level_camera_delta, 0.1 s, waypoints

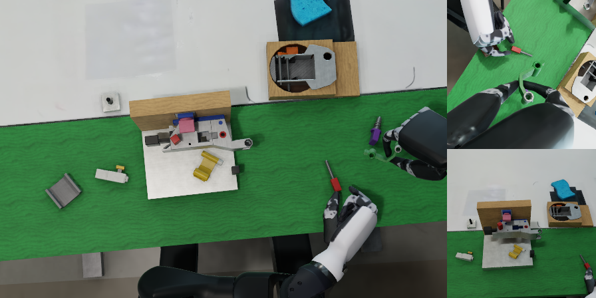R 278 1056 125, -35 93 -8, -61 -16 78, 3, tips 7 102 169, 9 127 182, -6 94 121, -25 98 124, -43 98 120. L 225 1181 71, -23 57 79, 95 -4 31, 21, tips 4 118 162, 5 164 168, 14 113 108, 34 116 106, 51 119 104. Camera 1218, 0 99 13, 100 0 0

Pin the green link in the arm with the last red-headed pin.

R500500500501499499497t500500500i500500500l500500500 L499509503500506500505t500501500i500499500
